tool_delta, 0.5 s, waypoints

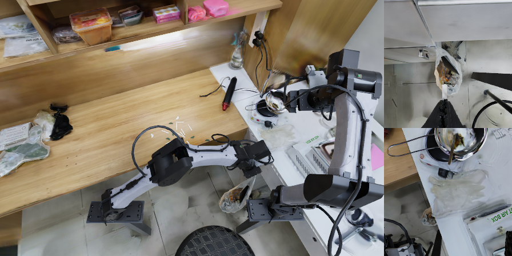R 373 549 442, 1 89 45, 100 -1 1, 94. L 265 851 338, 45 88 15, 31 0 -95, 2. Camera 857, 0 84 54, 100 0 0

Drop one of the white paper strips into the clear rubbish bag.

L512504495500504501498
